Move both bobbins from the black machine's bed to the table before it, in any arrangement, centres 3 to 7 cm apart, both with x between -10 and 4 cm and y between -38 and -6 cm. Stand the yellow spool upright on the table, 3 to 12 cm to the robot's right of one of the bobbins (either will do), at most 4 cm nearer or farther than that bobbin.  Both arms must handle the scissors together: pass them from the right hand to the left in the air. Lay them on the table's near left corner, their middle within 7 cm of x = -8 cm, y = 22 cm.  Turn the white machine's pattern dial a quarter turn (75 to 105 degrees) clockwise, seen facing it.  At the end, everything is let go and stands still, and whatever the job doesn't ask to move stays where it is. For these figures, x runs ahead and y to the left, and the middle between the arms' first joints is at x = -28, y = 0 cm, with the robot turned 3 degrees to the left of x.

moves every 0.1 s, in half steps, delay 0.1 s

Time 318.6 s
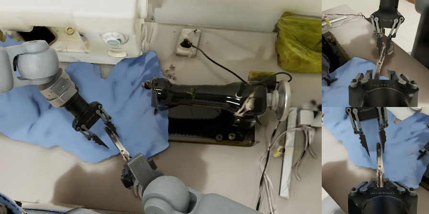C571 R474779305467584543579500561015e583704237 L466775313553569452430504428038e352681316

R499500508501480496490e519456560 L510516484492508503500
R507502507e509472537 L512520488
L508518487
L506514489
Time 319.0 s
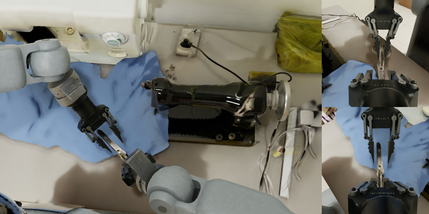C571 R474779306465584541573498568015e586697246 L468777311551568448428500431038e357683319

L507514491
Re505480523 L506514489
Re507476531 L506512489
R503500504 L507510491
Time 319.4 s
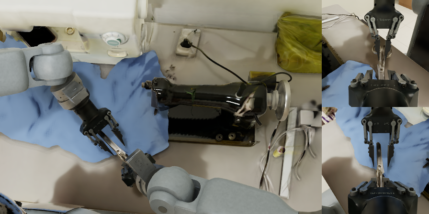C571 R474779306465584541573498568015e586696248 L469779310551568448428501431038e358684319

L506512489
L506514489
Re504476530 L505510491
Re504476528 L501506496500502502462
